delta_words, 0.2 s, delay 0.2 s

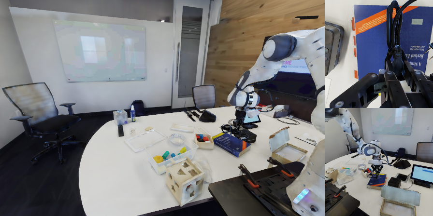R 600 508 912, 0 100 -1, -83 0 -56, 20. Camera 671, 1 35 94, 100 -2 0

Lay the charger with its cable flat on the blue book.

R left 1 down 52 away 16 tipaway 0 close 20
